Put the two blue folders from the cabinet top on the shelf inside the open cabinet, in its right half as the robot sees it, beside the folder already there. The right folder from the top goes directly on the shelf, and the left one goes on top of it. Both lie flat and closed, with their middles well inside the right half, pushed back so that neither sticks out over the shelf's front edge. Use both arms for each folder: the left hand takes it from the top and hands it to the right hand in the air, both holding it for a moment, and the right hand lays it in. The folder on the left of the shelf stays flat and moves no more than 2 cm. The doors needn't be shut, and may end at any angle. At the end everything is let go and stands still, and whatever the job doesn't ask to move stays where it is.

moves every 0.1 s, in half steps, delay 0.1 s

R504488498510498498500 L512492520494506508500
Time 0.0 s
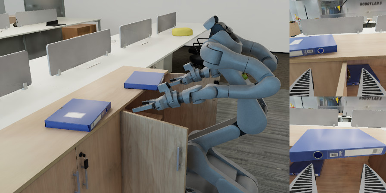C520 R542659750414539534536498593119e685606674 L493654629412534534537505593119e645602567

R511476496521494493500 L521484540487512516500
R511470493535490492500 L540478568478522524500
R506470492544486490500 L552470588471528530500
R502476488548484488500 L554476595470530535500
R498480490548484488500 L550484594470532535500
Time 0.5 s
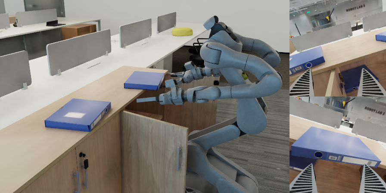C520 R544653751414535538528468591119e690599678 L500648644413523542548530582119e642600562

R496484492547484486500 L544494592471532533500
R496486492548486488500 L537496588472530534500
R495488493548486488500 L535500587471530536500
R497490495547486486500 L533500586471530536500
R498488496547486486500 L532500585471530536500
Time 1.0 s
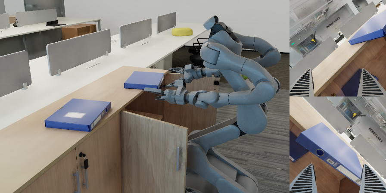C520 R543648750413526541511429569119e695596686 L511647667421512561552566554119e633607556

R498490496547486486500 L532500585471530536500
R497490495547486486500e504498511 L533502586470532535500
R498488496548486488500e502500507 L533502586468532536500
R498490496546486488500 L532508588470530537500
R495488496548486488500 L531514589471530536500
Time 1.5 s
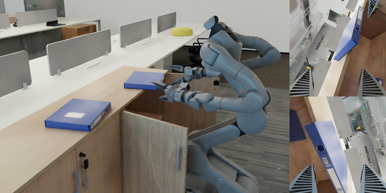C520 R542644749410519539494405532119e696596691 L520648688438509578536591519119e622618554

R497490500539490490500 L529522595471530536500
R499492502526494493500 L528528599470530537500
R500496503514496496500 L519524582476524530500
L510518562484518523500
L505510532493510512500
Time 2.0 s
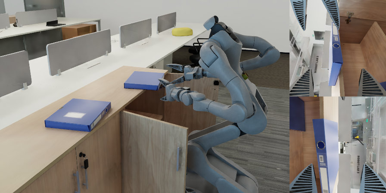C520 R542641749408515537487401506119e697596694 L527655711454514588510599489119e607633559

L500502510
hold
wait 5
L490506522498500499493
L478508544500500500493
L465504562500500503486
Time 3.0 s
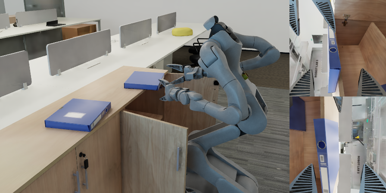C520 R542641749408515537486401506119e697596694 L527657716457515589507599487114e603638563

L458506571500498503490
L459500567500498503488
L461500558502498501493
L475496531502498501460
L485496509502498501460
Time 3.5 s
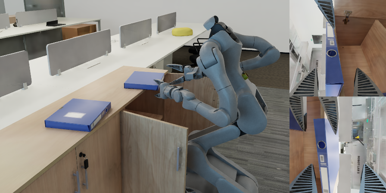C520 R542641749408515537486401506119e697596694 L520659731457515589506599487085e596648577

L494498501500500500460
L497498500500500500460
L498498499500500500460
L500496500502500501460
L500496500502500501460
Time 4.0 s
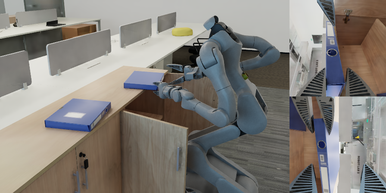C520 R542641749408515537486401506119e697596694 L519659732457515589506599487049e595649578

L498498499500500500460
hold
hold
hold
hold
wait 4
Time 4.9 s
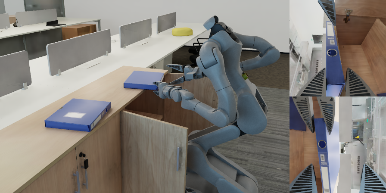C520 R542641749408515537486401506119e697596694 L518659732457515589506599487049e594648578

L501478498
L500456497
L499444489500512500490
L498440480500522500490
L499452479499526504490
L502468481499524504490
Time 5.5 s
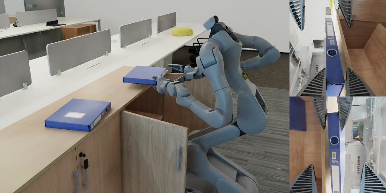C520 R542641749408515537486401506119e697596694 L518647729466515593506599487049e588648575

L500488490497514503490
hold
hold
hold
hold
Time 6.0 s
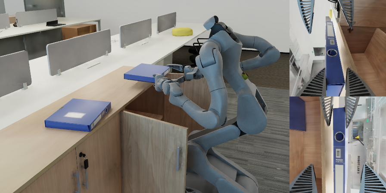C520 R542641749408515537486401506119e697597695 L518644727474515595503599486049e581647571

R481502508500500500494
R460506514500500500494
R441500522503500503488
R432500524502500504490
R437496524502500504489
R445494520500500503494
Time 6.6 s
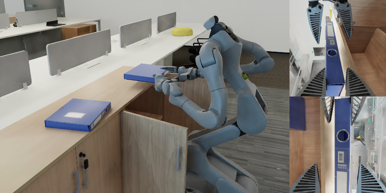C520 R531644753409516537485401506100e691612698 L518644727474515595503599486049e581647571

R467494509500500503460
R485492503500500503460
R496496499500500503460
R498498499500500500460
R498498499500500500460
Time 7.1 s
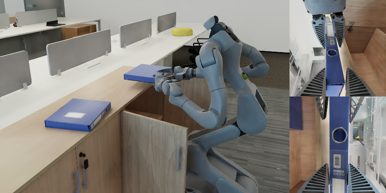C520 R526644755408515537486401506047e687620700 L518645727474515595504599485049e580647571

R498498499500500500460
R498498499500500500460
R498498499500500500460
hold
hold
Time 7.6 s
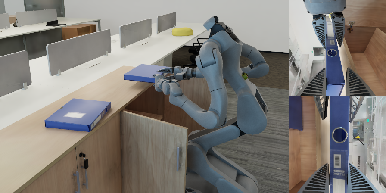C520 R526644755408515537486401506046e687620700 L518645727474515595504599486049e581646570

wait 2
L501500498500500500540
L501500496500500500540
L507496472500500500540
L515492450500500500520
L520488431498498499529
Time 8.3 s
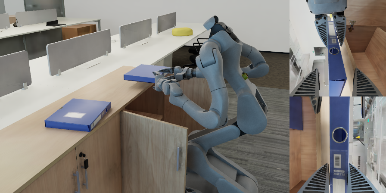C520 R525644755408516537486401506046e687619700 L518643723473514595503599486091e582644567

L516484416497496497523
R527500499 L506480407494492495513
R553502494 L495480404492488494505
R595514487497500495490 L474480407491482492500
R626518483496500492490 L462482413491478492500
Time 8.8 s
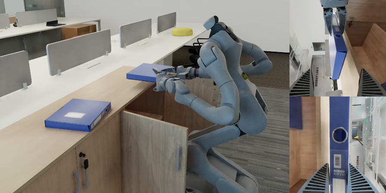C520 R532642755408514537487401505046e691610699 L516635700465517592505598483118e594631552

R639524481496500492490 L454476414491476492500
R640528479495500491490 L452476413491476492500
R631544484494500488490 L449474413491476492500
R617554489494502488490 L449476413491474492500
R588576499494502488490 L442480410492474494500
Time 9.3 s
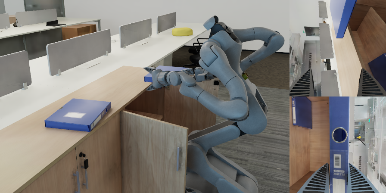C520 R563646751409518537483402507046e700575694 L503628678448527581514596477118e604622547

R566594507494500488490 L437484406495476493500
R537608514496500489490 L428494401497476495500
R515618520496500489490 L422500399498476496500
R492620529495500491490 L414506393498476496500
R477616538496500492490 L411506390498476496500
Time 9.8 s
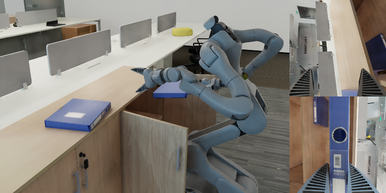C520 R575673754412530536472404511045e700582696 L485624653433531567522595477118e609618546

R455606546 L410504392498476496500
R440600555497500497490 L410504392498476496500
R430594559 L410504392498476496500
R425592561500500500490 L410502392500476497500e464508494
R426592564498500499490 L412502393500476497500e459508493
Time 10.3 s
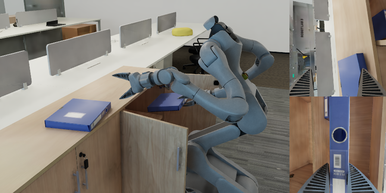C520 R564701766413535535468406513045e693610706 L462625625421534552528594481118e603618544

R425592565 L410500392500476497500
R420586564500500500490 L410500392498478496500
R416580566 L412500393498478496500
R406566566500502500490 L410502404498480499500
R396556565 L407504412498484499500
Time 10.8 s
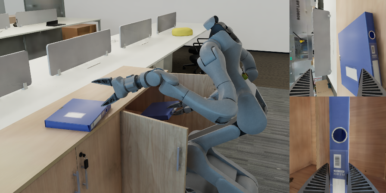C520 R546724780414537535466407513045e674634716 L440626599414537535534593486118e591618541

R386542565500500500490 L404508428500490500500
R380532566 L401508441500494500500
R376526565 L417508456e433470487
R375528563499502502490 L430504466e443468490
R387526558 L463504483
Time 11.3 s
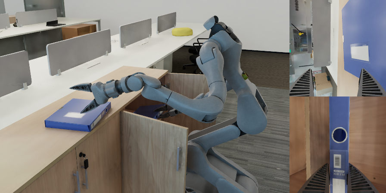C520 R519737794414538535464408514045e647648725 L417628584412537529535593488118e576614539

R397524551 L488498493
R423522538
R441520529
R465526515
R478526508
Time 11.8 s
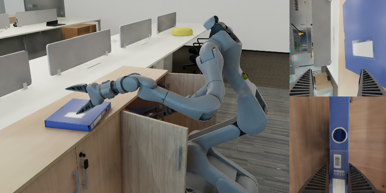C520 R501745804415538535464408514045e619652731 L414628582412537529535593488118e572612538

R489514501
R492500501
hold
hold
hold
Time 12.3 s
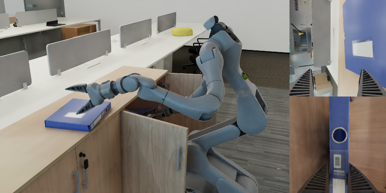C520 R499748805414538535465407514045e611652732 L414628582412537529535593488118e572612538

hold
R503502497498500499540
R504502498498500499540
R522504498498500499540
R535504495498502499515
R548506488498502499506 L487514497
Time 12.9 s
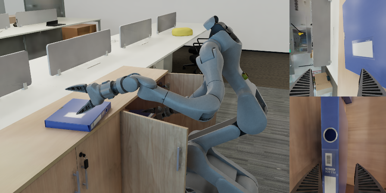C520 R500747803414538534465407514088e615652731 L414628582412537529535593488118e572612539

R560506486 L474530497
R578502480 L468534495
R591494476 L467530494
R613486465501502496515 L480522497
R626478458501502496515 L493514497
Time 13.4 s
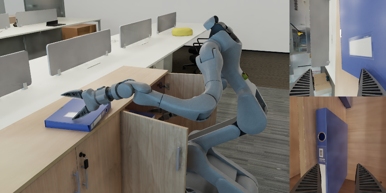C520 R514743797414537534466407514095e634652727 L408636582412538529536593488118e568612539

R613484462498502496514 L498512499
R593490470498500496508 L500516500
R554498487 L500510500
R526504500 L501510498
R508502506 L501510498
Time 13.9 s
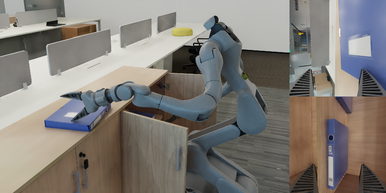C520 R533739789414538534465407514111e655646723 L408637582412537529535593488118e567612539

R507500508 L501508498
R507500508 L501510498
R505502507 L501510498
R503502503 L501508498
L501508498
L501508498
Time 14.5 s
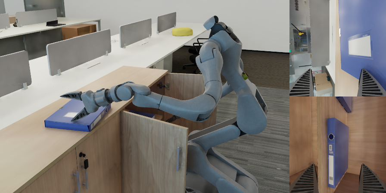C520 R534739790414538534465408514111e657645723 L408637582412536529535593488118e568612539

L501508498
L501508498
L501508498
L501508498
R506476489 L508516499
R510452478500500503500 L513522500
R522422456502500507500 L537522504
R531402443504500508500 L561520508
R535396434502500507506 L571520508
R537396435502500507506 L571520508
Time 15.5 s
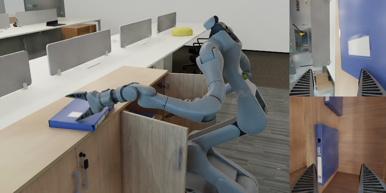C520 R537720783412532536470405512113e669637718 L415637583411535529533594488117e575614539

R534394435502498507505 L571520508
R532394438503498505500 L571520508
R525390440503500505500 L572520506
R520388444502500507500 L572518506
R511386448502500507500 L554496497
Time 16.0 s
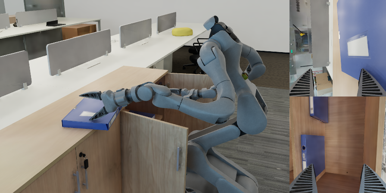C520 R543690768410525537477403510118e686621709 L431637585411535529533594488117e590616540

R506386448503500505500 L538474487500502497500
R500382452503500505500 L555468473503514503500
R498382452503500505500 L580476461505524507500
R498382452502500507500 L601504445507528508500
R497382449501500506500 L612514441508532509500
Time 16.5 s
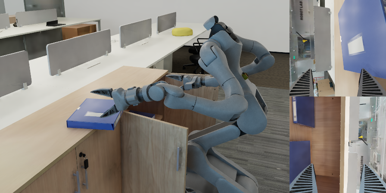C520 R542659756409518537483402507118e695606701 L447631578414532540529595487118e602612540

R499408460502500504500 L602536446508534509500e510466488
R500432472 L585550455508534512500e467482481
R500468484 L557576471508536512500
R501490496 L534592486508536512500
L508568499510530513500
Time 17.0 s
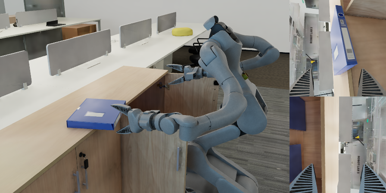C520 R542641749408515537486401506118e698595697 L467645567427522565517598486118e598608538

L508574499508530512500e366440472
L513560497507524508500e390452481
L515536494506518505500e418462488
L512516492503512503500e444474493
L503500493500506503500e470484496
